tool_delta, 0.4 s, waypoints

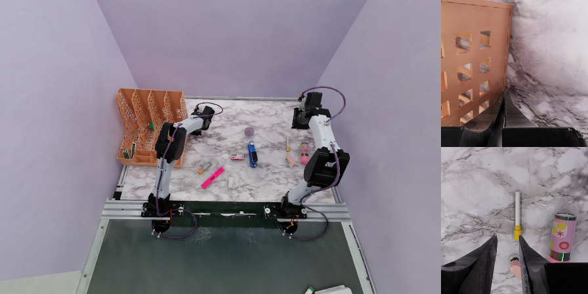R 413 771 579, 10 82 56, 99 -1 -16, 22. L -174 922 633, -51 73 45, 84 54 7, 0. Camera 939, 2 86 50, 100 -2 0

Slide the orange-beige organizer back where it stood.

R508497490500505502499 L500479498503499500500
